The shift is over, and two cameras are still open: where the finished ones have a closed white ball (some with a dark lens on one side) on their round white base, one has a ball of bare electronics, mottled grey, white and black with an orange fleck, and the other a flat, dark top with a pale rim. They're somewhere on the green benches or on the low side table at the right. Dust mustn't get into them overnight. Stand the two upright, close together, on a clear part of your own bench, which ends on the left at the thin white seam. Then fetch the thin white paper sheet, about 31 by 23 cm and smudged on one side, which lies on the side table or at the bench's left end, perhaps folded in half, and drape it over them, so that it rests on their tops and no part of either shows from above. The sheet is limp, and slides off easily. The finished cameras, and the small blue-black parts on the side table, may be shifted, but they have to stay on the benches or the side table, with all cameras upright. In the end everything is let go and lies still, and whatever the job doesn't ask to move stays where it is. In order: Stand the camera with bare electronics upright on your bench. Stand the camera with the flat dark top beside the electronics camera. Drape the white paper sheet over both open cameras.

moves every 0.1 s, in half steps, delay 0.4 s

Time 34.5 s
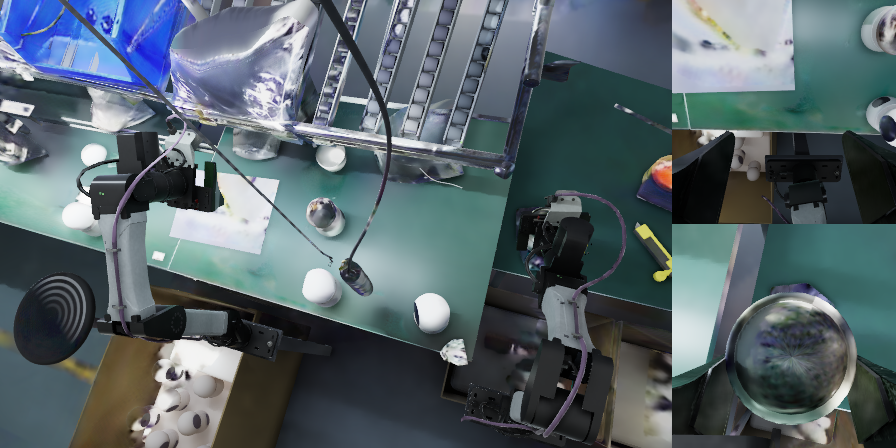C568 R561773328506560580600502491081 L376713340512588545597500474087

R423456485506474498490
R407454482504470498490
R427458485506476498490
R425458489506476498490
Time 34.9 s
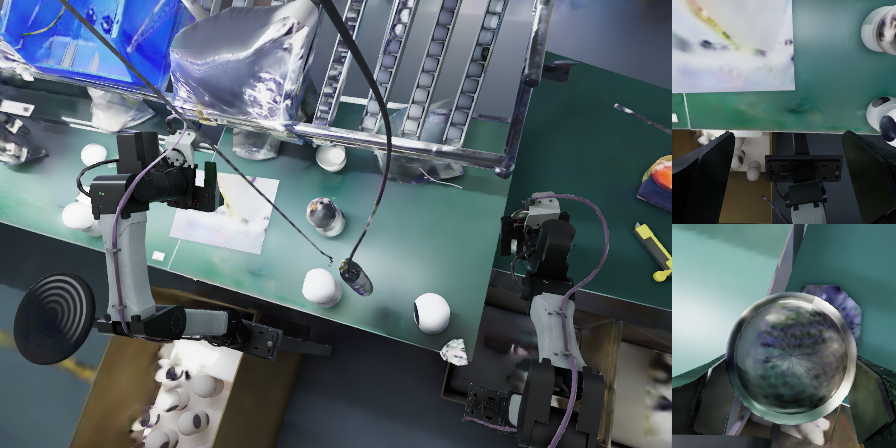C568 R550769326497559580600502502081 L376713340512588545597500474087

R424460495508476497490
R408456498508472495490
R428452501510478497490
R433448510512480497490
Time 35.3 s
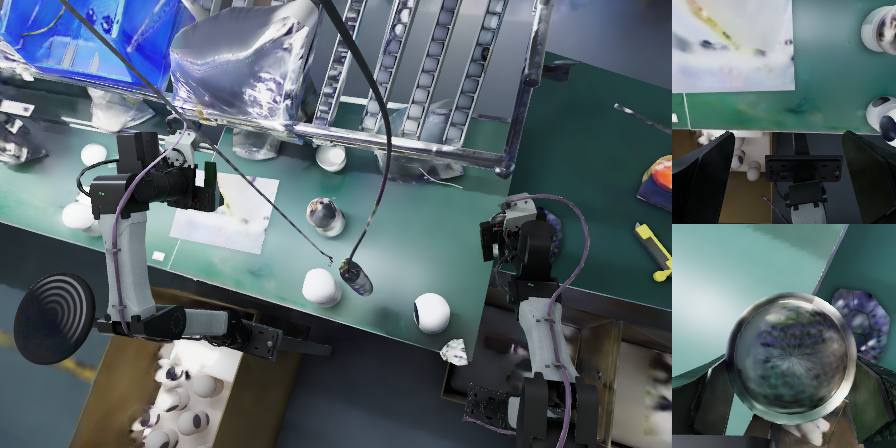C568 R538767324486560579599503515081 L376713340512588545597500474087

R429444521514480497490
R414442528516476499490
R427450525514480499490
R431464522510482497490
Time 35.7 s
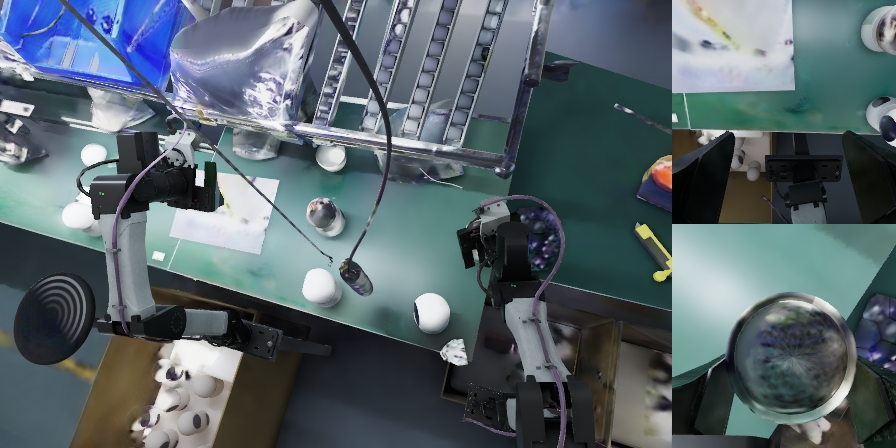C568 R525768322477562575596504527081 L376713340512588545597500474087

R427468523510480497490
R409464526510476499490
R425462523510480499490
R427462525510480499490
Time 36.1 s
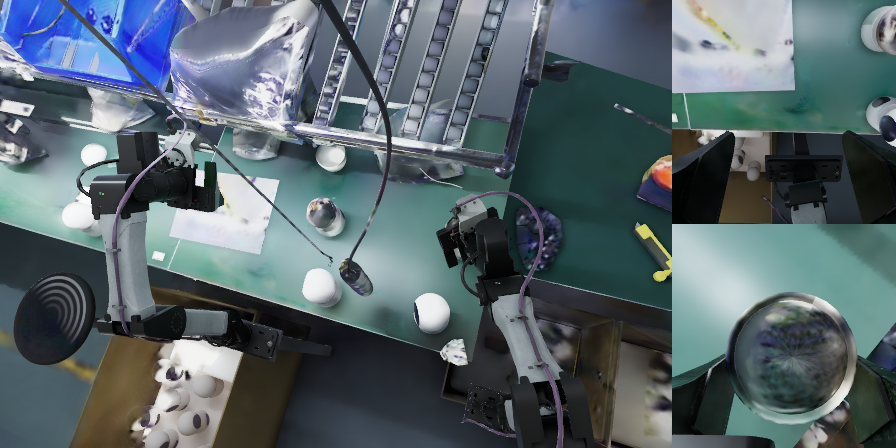C568 R514764324468560573593503538081 L376713340512588545597500474087

R423462523510478499490
R407464524510474499490
R423466515510478499490
R423466515508476501490
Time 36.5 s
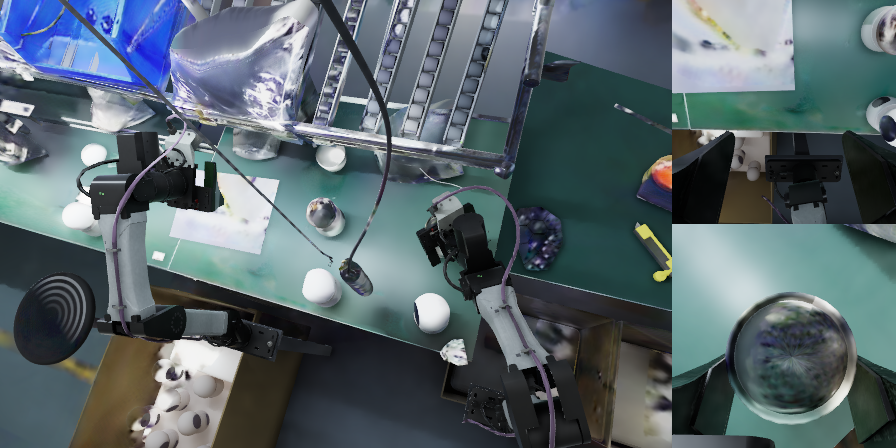C568 R503764326461561569588503547081 L376713340512588545597500474087

R419466517508476501490
R403464522508472501490
R419466513508476501490
R418466509508474501490
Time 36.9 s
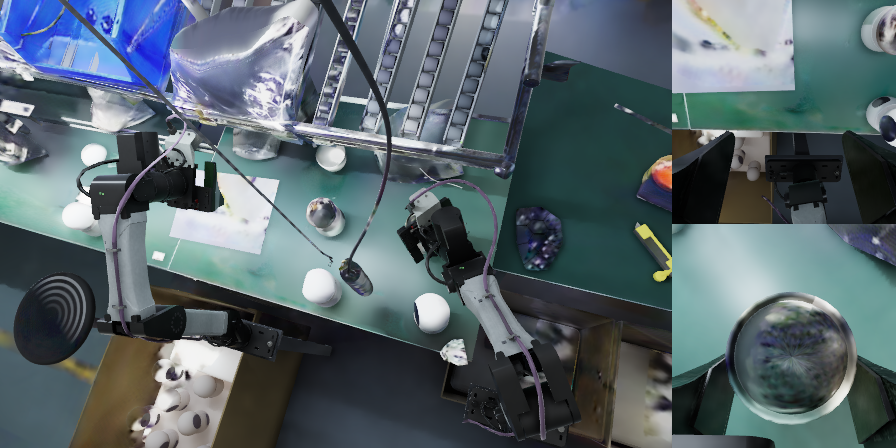C568 R492764329455560566583502555081 L376713340512588545597500474087

R417468511508474501490
R403466516508472501490
R418468509506476502490
R418466505506474502490
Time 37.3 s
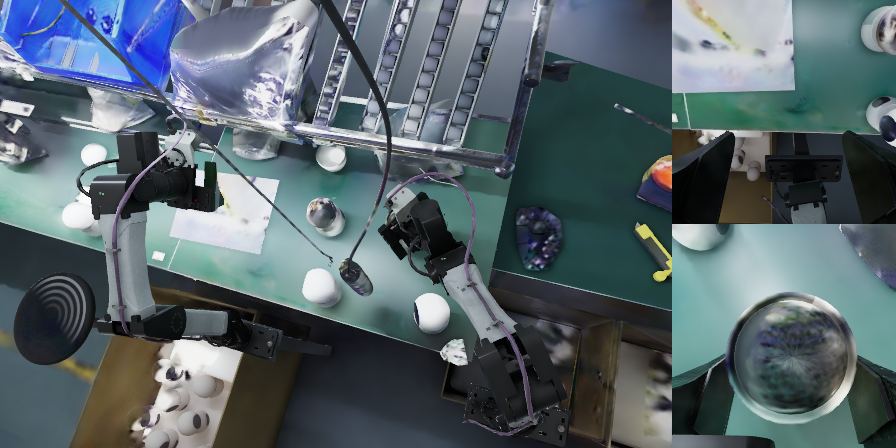C568 R480763332447560560576503564081 L376713340512588545597500474087

R416468507506474502490
R407468512506472502490
R420470503506474502490
R430480499504476500490
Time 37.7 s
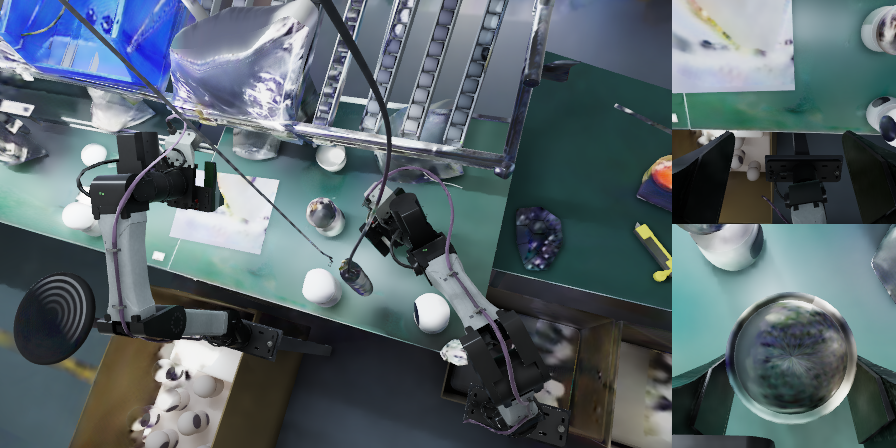C568 R469763334441559554569503572081 L376713340512588545597500474087

R442488498504480500490
R444492502506482502490
R454490497506484502490
R466490494506488502490
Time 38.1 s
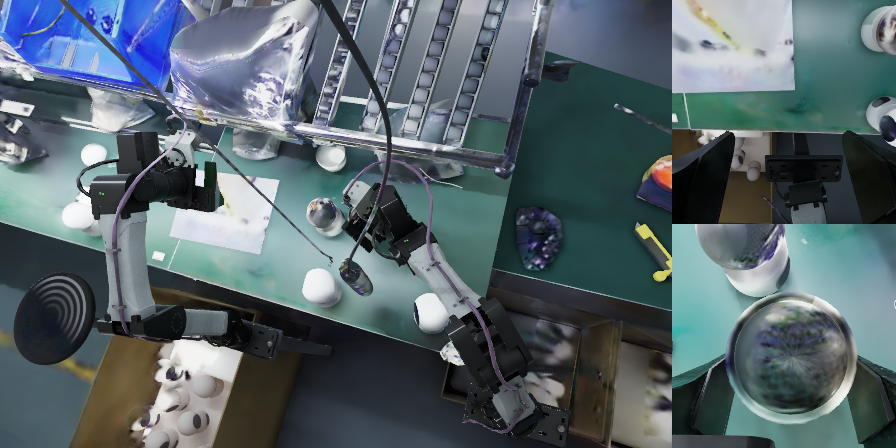C568 R457762337435559548561503579081 L376713340512588545597500474087

R472484498508490503490
R476482500508492503490
R476486502508492503490
R478488501508494505490
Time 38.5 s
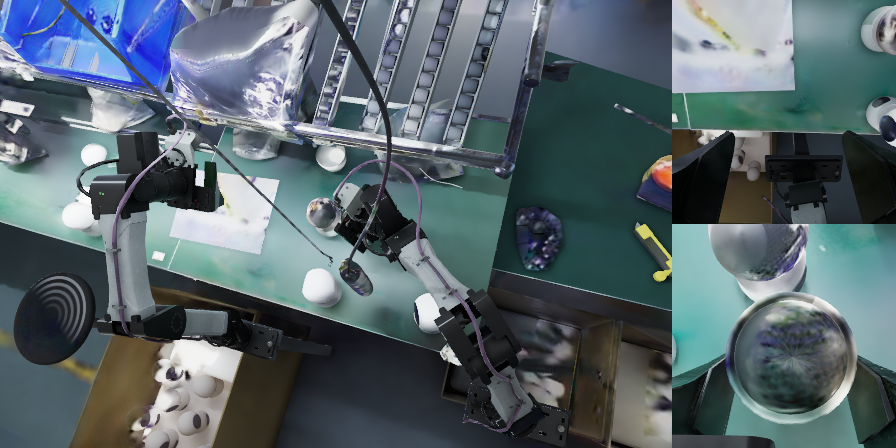C568 R452766337433560543556503583081 L376713340512588545597500474087

R476490502510494505490
R476488502510494505490
R478488501510494505490
R480490497508494505490
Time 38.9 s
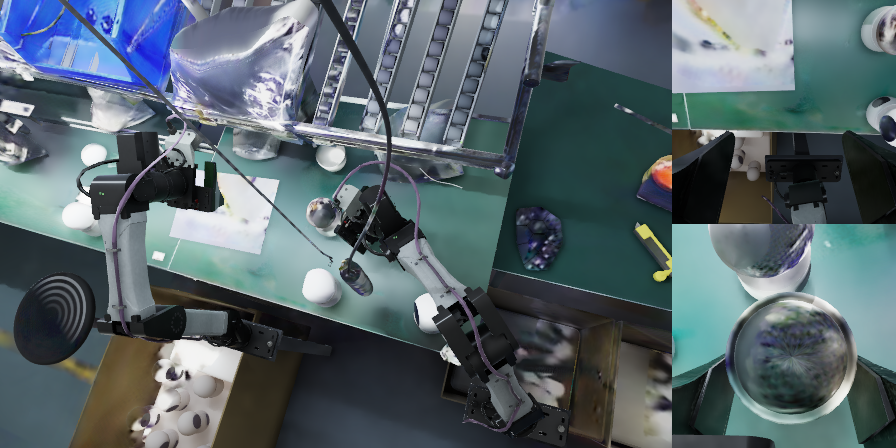C568 R452769336433561542556504583081 L376713340512588545597500474087

R480488497508494505490
R480486497508494503490
R482486495508494503490
R482486495508494503490
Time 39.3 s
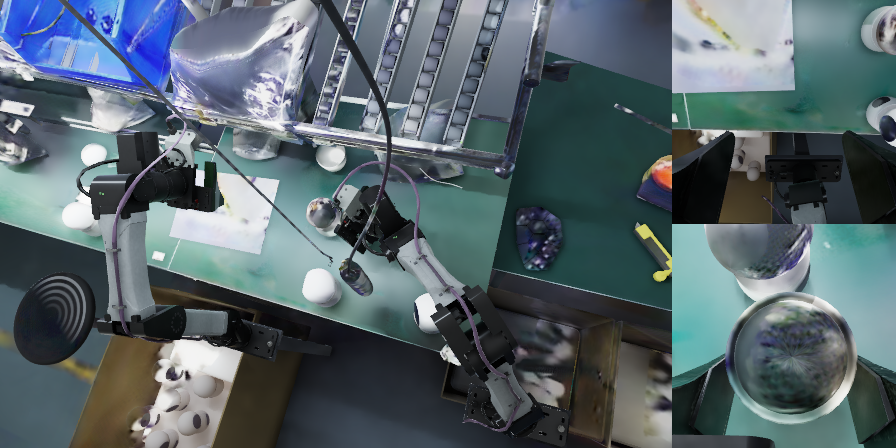C568 R451769337433561543555503583081 L376713340512588545597500474087

R482488497506494504490
R486486499506496504490
R492488501
R498490502
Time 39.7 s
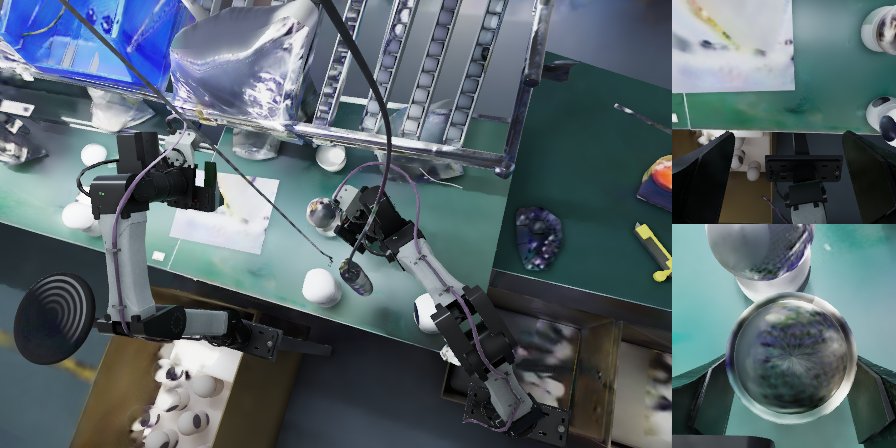C568 R451769337432560543555503583081 L376713340512588545597500474087

R502492502
R502494502
R502492502
R502492502
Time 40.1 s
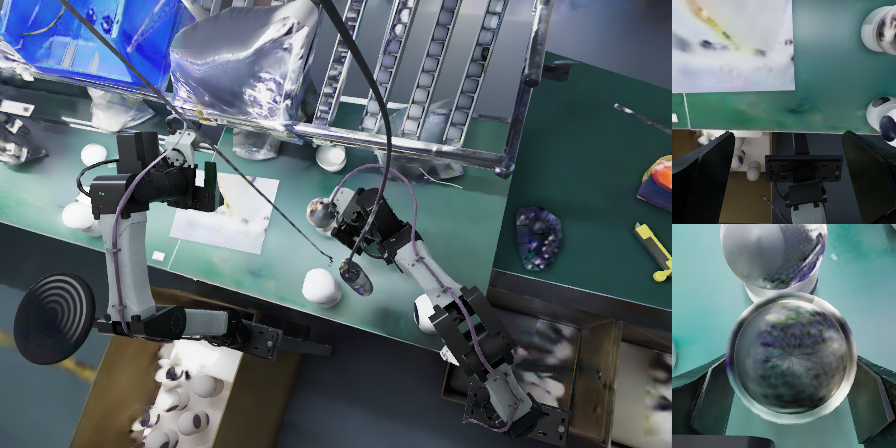C568 R449769337431558542553501585081 L376713340512588545597500474087

R502492502
R502494502
R502492502
R502494502
R500494500
R500494500
R500494500
R502494502
R500494500
R500494500
R500494500
R500498500 L508528505502500500460
R500502500 L519556513504500500460
R500506500 L523570517506498498473
R500506502 L528564528514498497500
R498508502 L528558536520496497500
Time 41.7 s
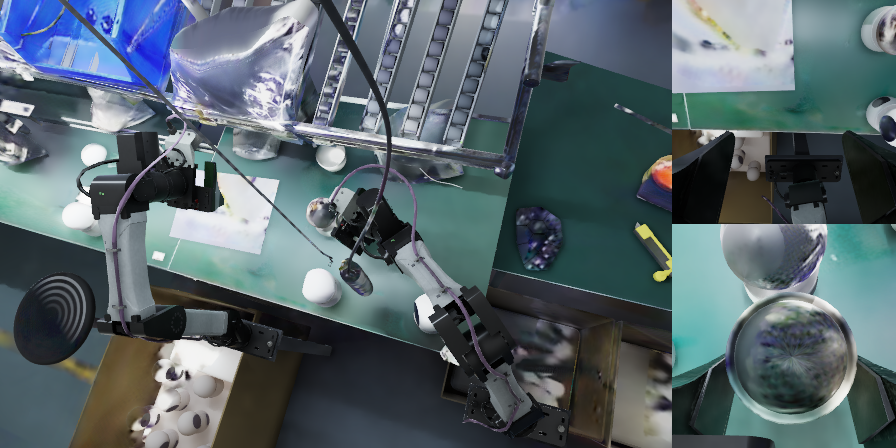C568 R449769337431558543553501585081 L376713340512588545597500474079

R498510502 L527554538520494499500
R498510502 L527556538520494499500
R500508502 L527558542520494499500
R500508500 L525554538520494499500
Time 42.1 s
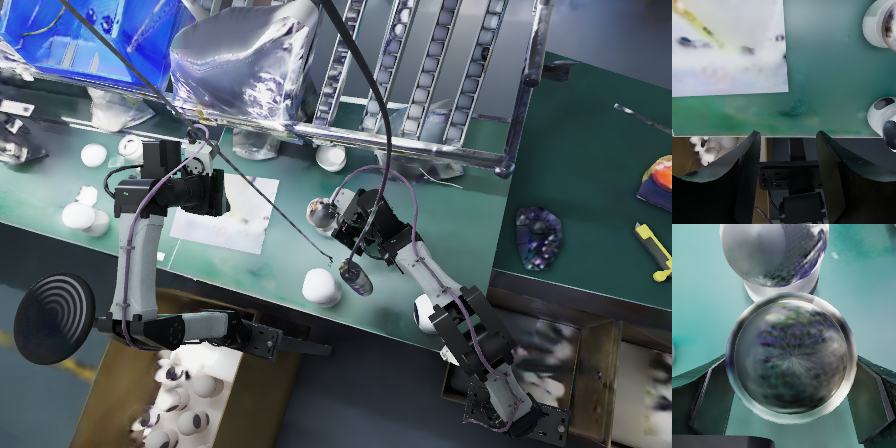C568 R449769336431558543553501585081 L379727339514590541596498473045

R500510500498500498514 L527554540522494499500
R500510500498500498507 L527556540522494499500
R500508500498500498506 L527552538522494499500
R512502493 L527554540522494497500
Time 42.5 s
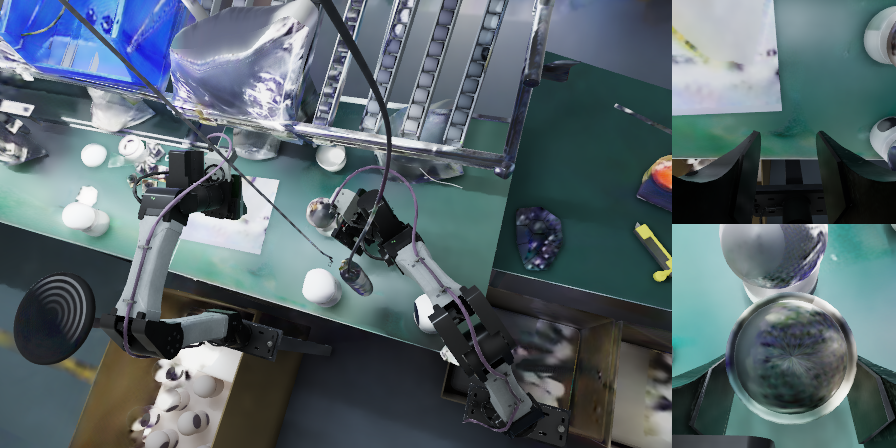C568 R449769336430557543553501585081 L383738342514589543596498473045

R521496487 L529556544522492497500
R527492480 L527556542520492497500
R538482471 L518532537516494499500
R546476469 L510514531512494499500
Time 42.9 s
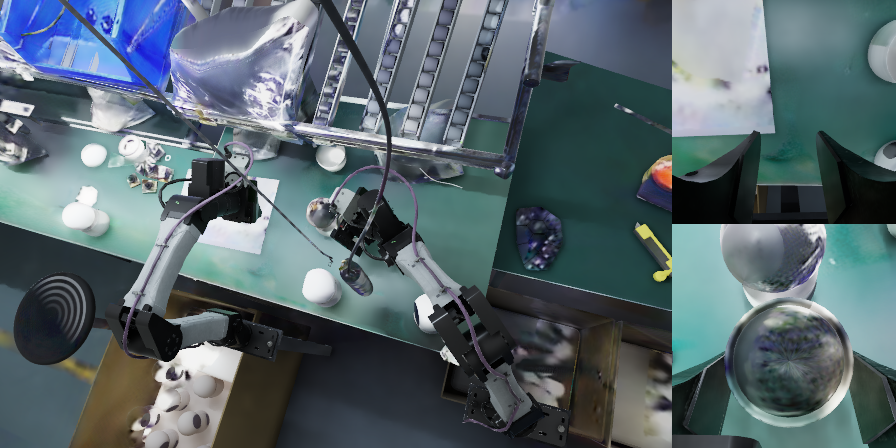C568 R448769337430556544553500585087 L387751344514588545596498473045

R554464466494500496500 L506500524510496499500
R558454462492500495500 L503500516508496501500
R552468461490500493500 L501502510
R561480452492504497500 L500504506
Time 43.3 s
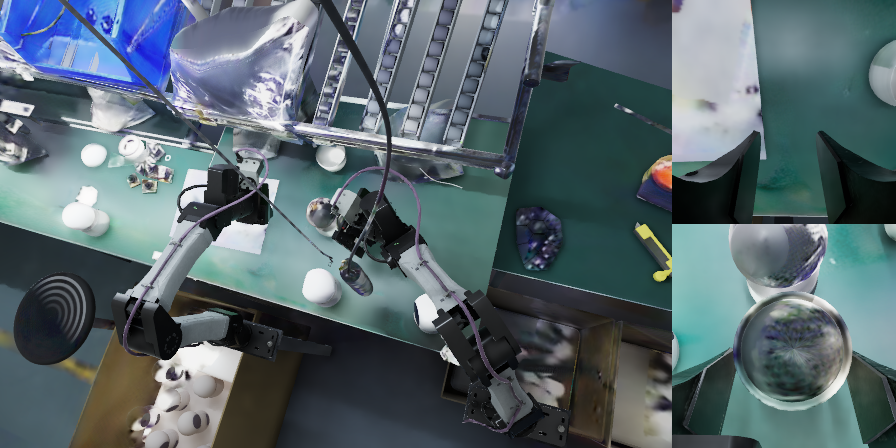C568 R450765335429555544552500585087 L391761348515585551597498474045

R570494443492506501500 L500506504
R580500439494508504500 L500506502
R577480451503508512500
R572464459509508517500
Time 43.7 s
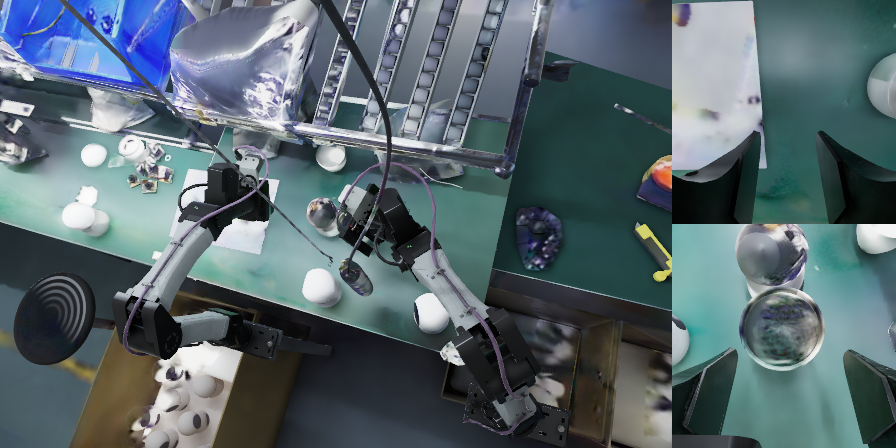C568 R456753333428551547553497585087 L392760350515583554597499475045

R568456462511508519500
R566456462509510519500
R564460460509510521500
R563464458507510522500
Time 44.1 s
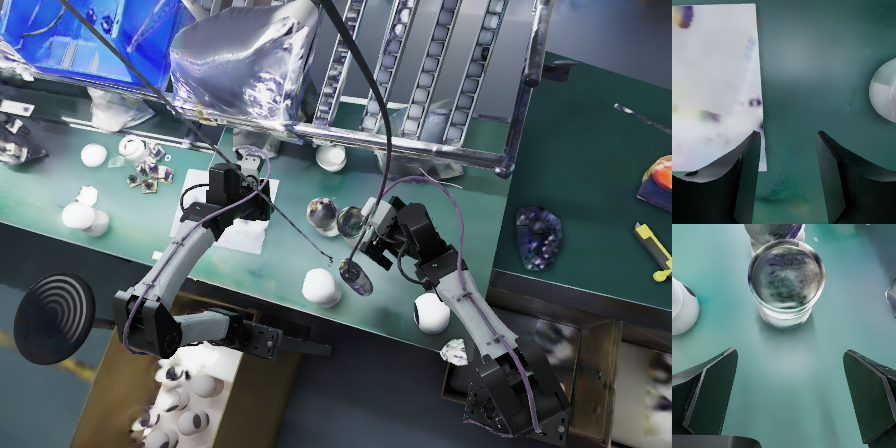C568 R467752325428550549555498583087 L392760350514583555597500476045

R542480469503506516500
R540480471501506516500
R546480467503506516500
R563480458503508518500
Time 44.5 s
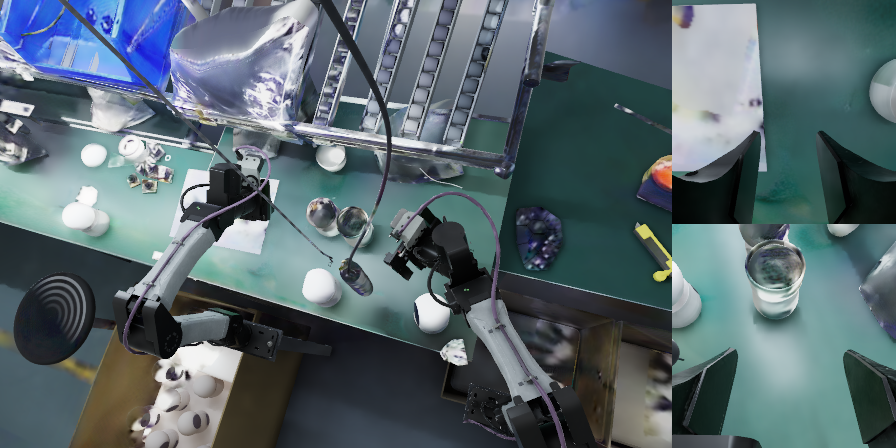C568 R481743318427537557560496580087 L392761350513583555597500476045

R567470456505508520500
R563466456505506522500
R555474456503506520500
R536490466497502516500
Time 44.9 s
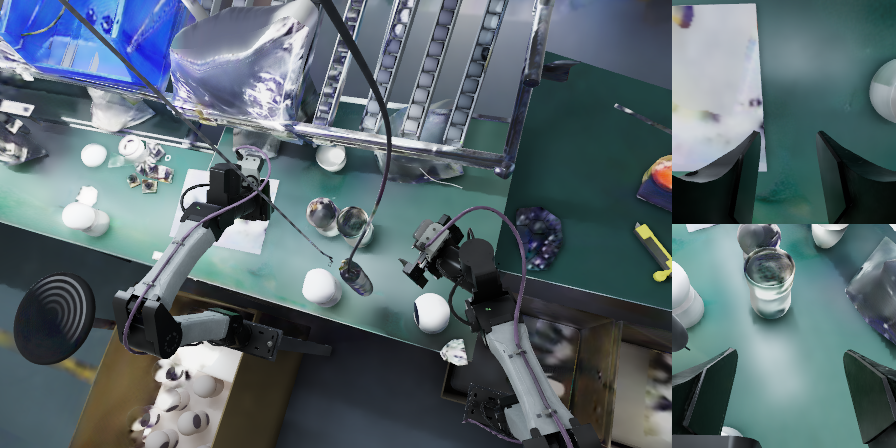C568 R487738314426528561563496578087 L392761350513583555597500476045

R528496470495500514500
R525502476493500512500
R529504476493502512500
R523502478493502510500
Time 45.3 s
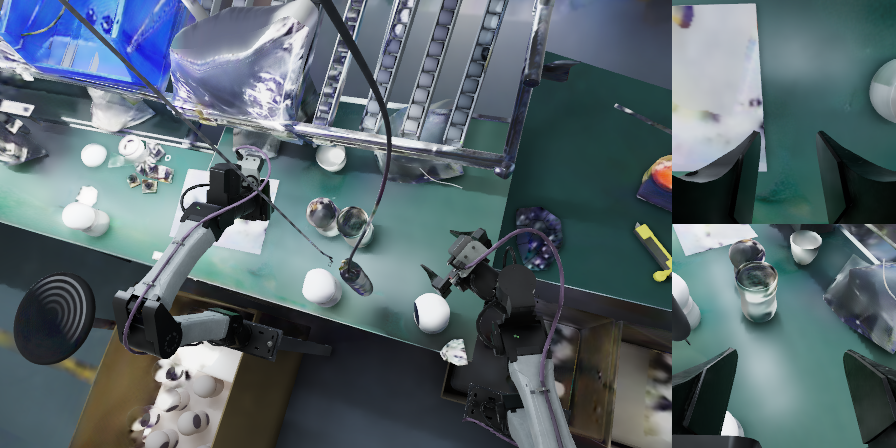C568 R500730307428514568568494573087 L392761350513583555597500476045

R519506483493502510500
R513510487491502509500
R513516487489502509500
R513514489489502509500
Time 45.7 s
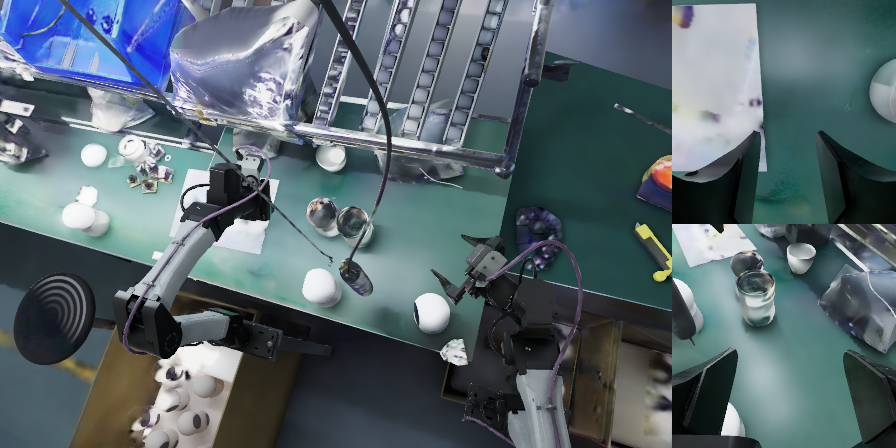C568 R505726303428508569569495572087 L392761350513583555597500476045

R515514489489502509500
R513514491489502509500
R510516493489502509500
R506520496488502507500
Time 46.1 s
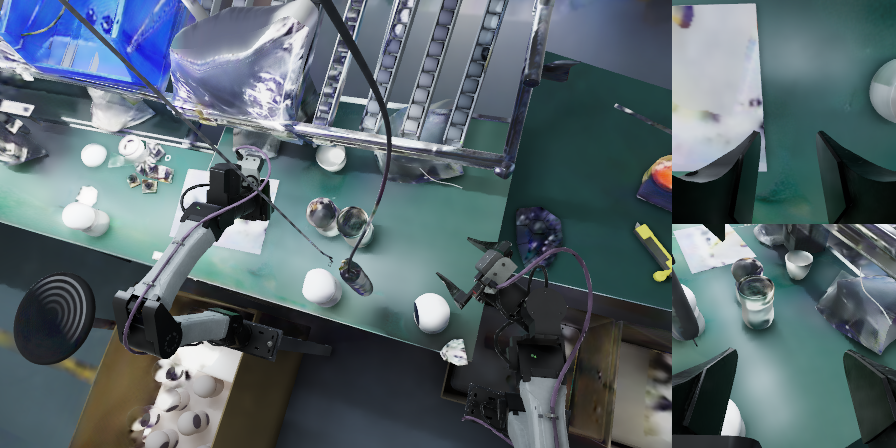C568 R508724301429505570570495572087 L392761350513583555597500476045

R504522498488502505500
R502522500486502505500
R504522500486502505500
R504522502486504505500
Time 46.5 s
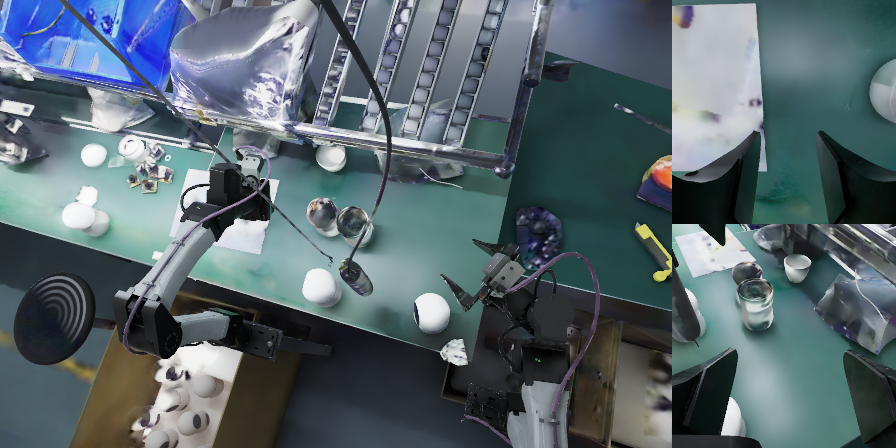C568 R510723300429503570570495571087 L392761350513583555597500476045

R504522502488504505500
R502520502488502503500
R502516502490502503500
R502510504494502500500
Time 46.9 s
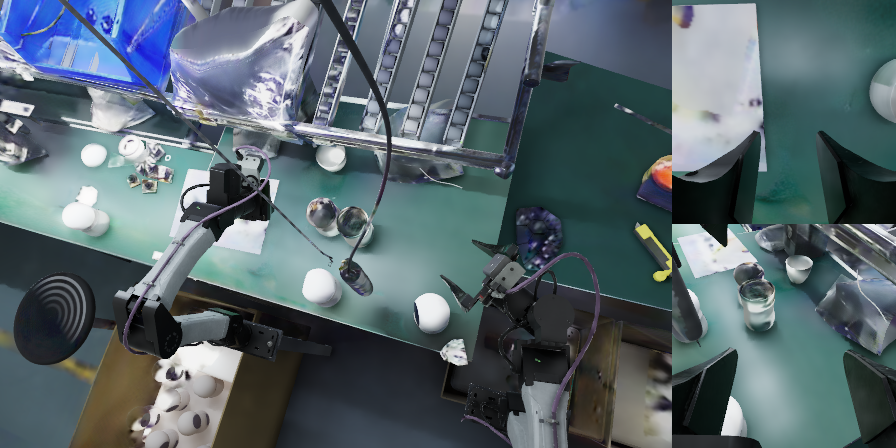C568 R509723300428502570570496572087 L392761350513583555597500476045

R502510504494502500500
R502508502
R502506502
hold
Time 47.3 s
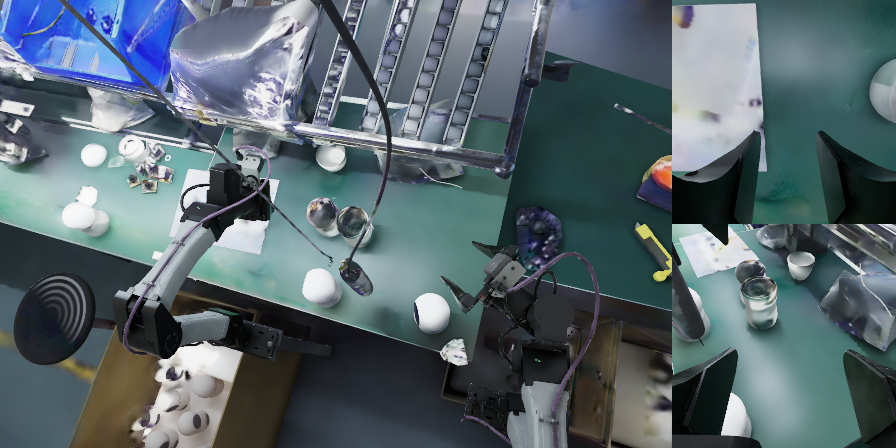C568 R509724299428503570570499572087 L392761350513583555597500476045

hold
hold
hold
hold
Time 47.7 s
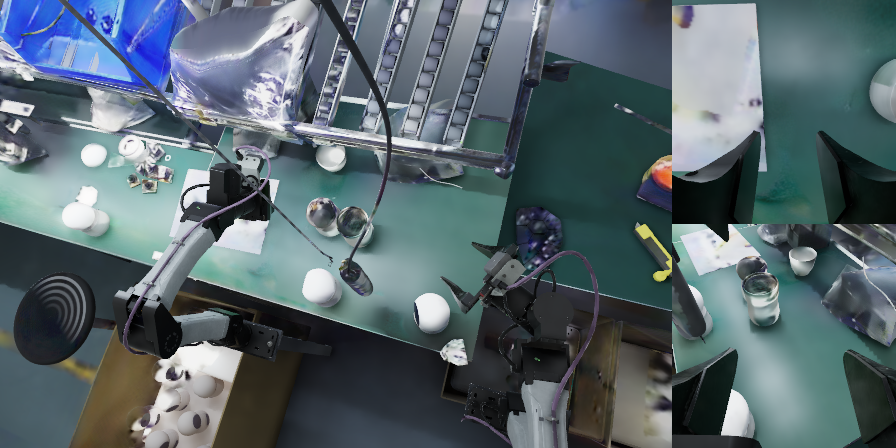C568 R509726299428505570570501572087 L392761350513583555597500476045

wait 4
L480522505
L461544511
L453552515500498500500
L454554525
L464552534510502495500
L476538534512504495500
L488538531512506495500
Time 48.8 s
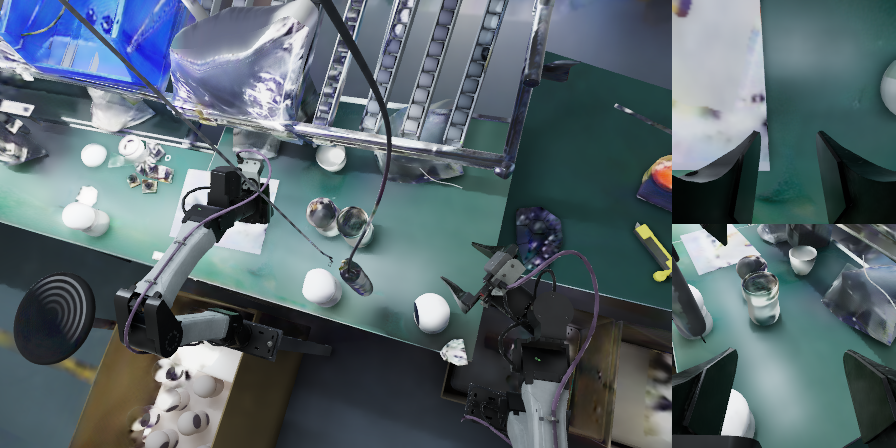C568 R510726300428505570570501572087 L388766349511585552598500478045

L498532530514506495500
L500534528514506495500
L500524524512504495500
L500516526512504497500
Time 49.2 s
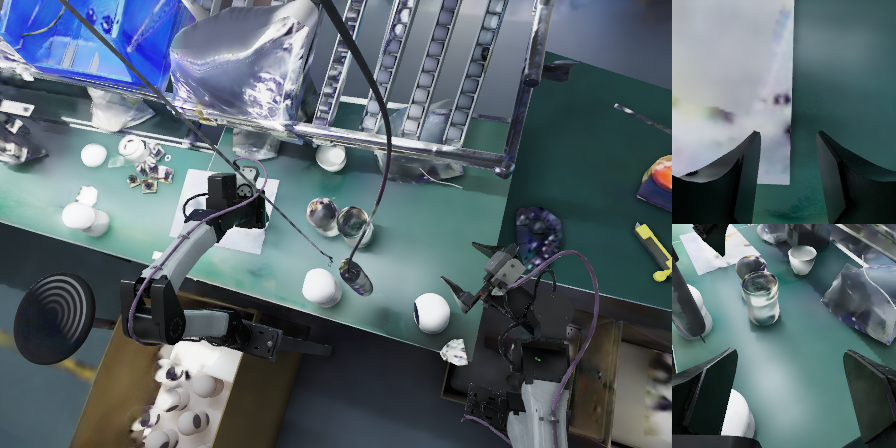C568 R510726300429505570570501571087 L382776349509587549598500481045

L500510526512502497500
L500512524512502497500
L499512518510502497500
L499508518510502497500
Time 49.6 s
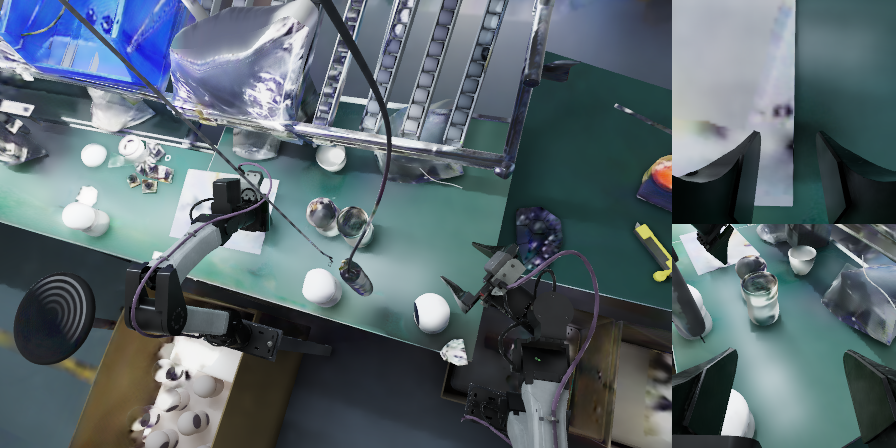C568 R510726300429505570570501571087 L382784350511586550598500479045

L499506520508502497500
L499508520508502497500
L499510518508502497500
L499510518508502497500
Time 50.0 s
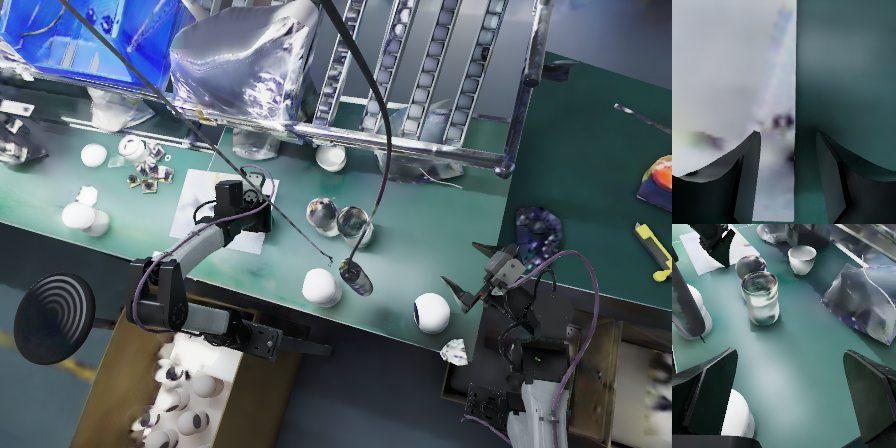C568 R510726300429505570570501571087 L382787350511585551598500479045

L499510518508502497500
L499510518508502497500
L499510518508502497500
L499510518508502497500
L499510518508502497500
L499510518508502497500
L499510518508502497500
L499510518508502497460
L499510518508502497460
L511508515505504492473
L511504513505504492478
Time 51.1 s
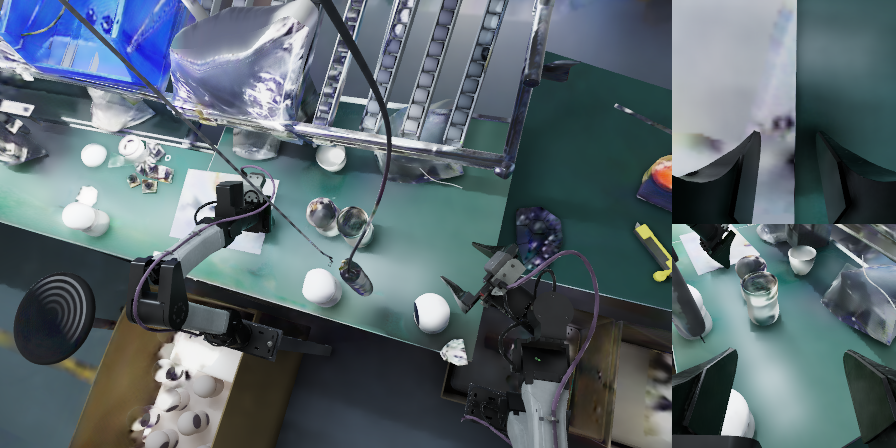C568 R510726300429505570570501571087 L382788350511585552598500479045

L507504512506502494479
L509504511506502494479
L507504512506502494479
L507504512506502494490
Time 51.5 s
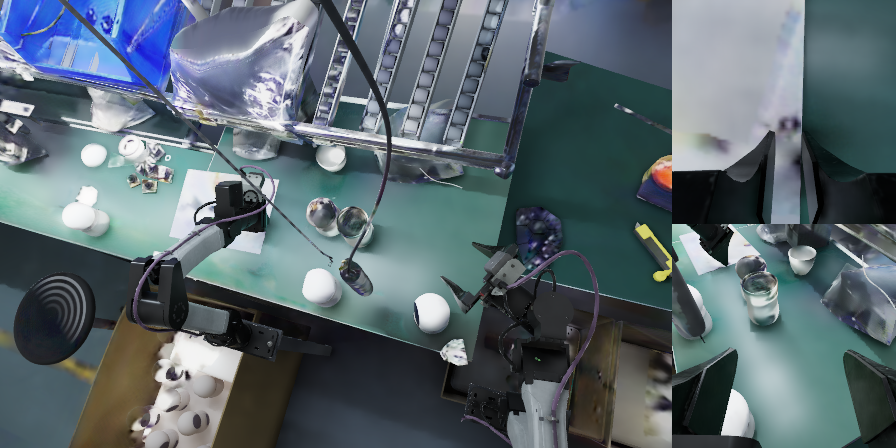C568 R510726300429505570570501571087 L380788351509585553598502479021

L507504512506502494490
L507504512506502494490
L507504512506502494490
L507504512506502494490
L507504512506502494490
L507504512506502494490
L507504512506502494490
L505502508506502494490
L504500504506502494490
L504500506506502494490
L504500506504502494490
L504500506504502494490
L504500506504502494490
L504500506504502494490
L504500506504502494490
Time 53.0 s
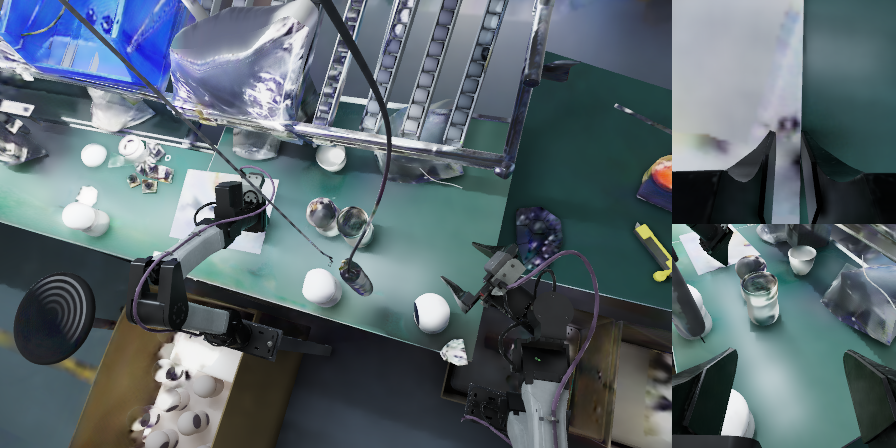C568 R510726300429505570570501571087 L381788351509584553598502479020

L506500506504502494490
L506500506504502494490
L504500506504502494490
L504500506504502494490
L504498504504502494490
L504496502504502494490
L504494502504502494490
L504494500504502494490
L498494500504500498492
L498492498502500498492
L498492498502500498492
L498492498
L498492498
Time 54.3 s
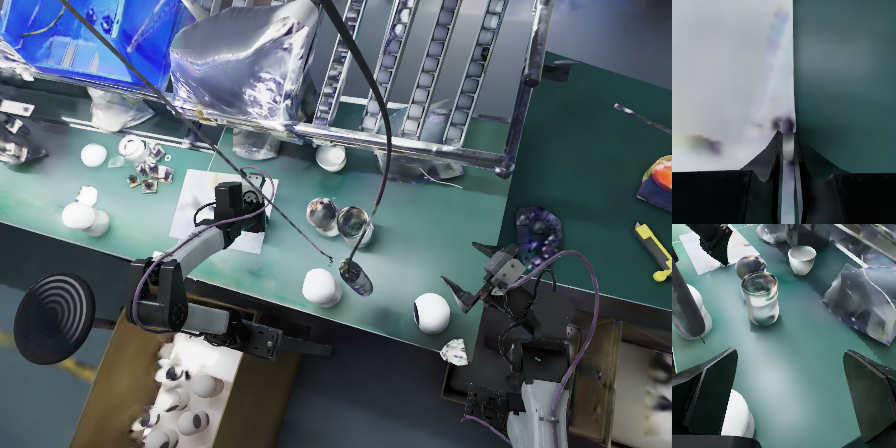C568 R510726300429505570570501571087 L382787351512584553598500478008

L498492498
L496492498
L498492498
L498492500
L500494502
L500494502
L500496502
L500496504
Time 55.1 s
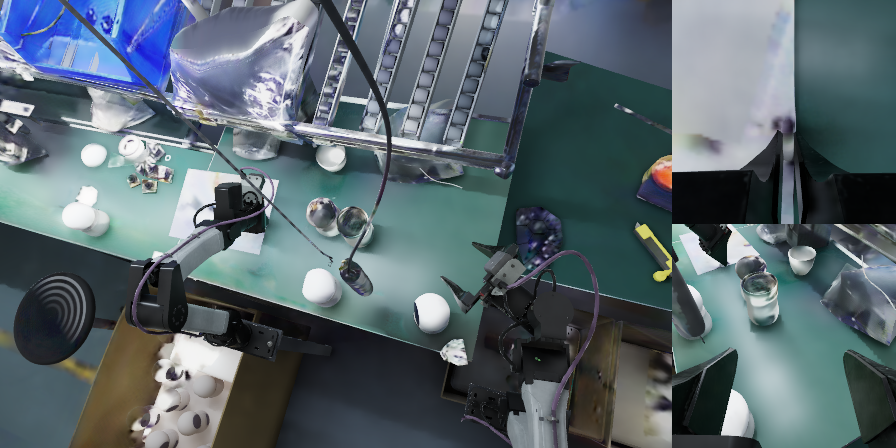C568 R510726300429505570570501571087 L381787350512584554598500478008

hold
hold
hold
L500464502
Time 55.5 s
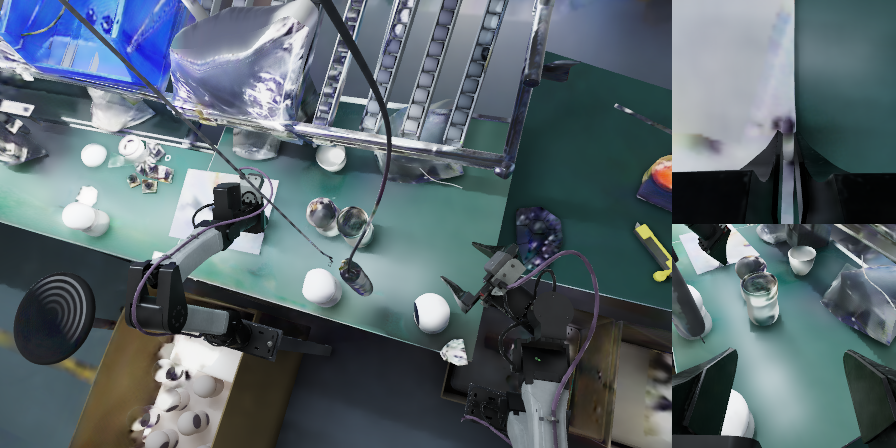C568 R510726300429505570570501571087 L381787350513583554598499478008

L500430502
L512402505
L527392508
L552412493498504500492
L573430477494504502492
L586440472492502505492
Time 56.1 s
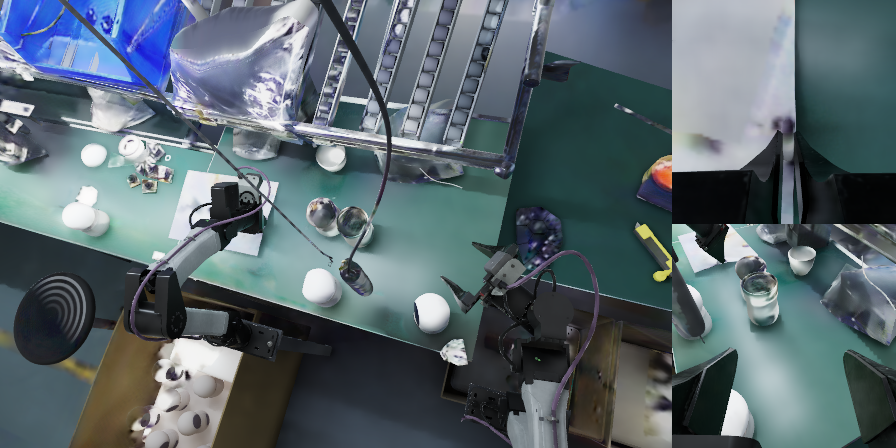C568 R510726300429505570570501571087 L381782350513584554598499478008

L587438476496498506492
L585434482498494506492
L581434485500492506492
L581436487498490506492
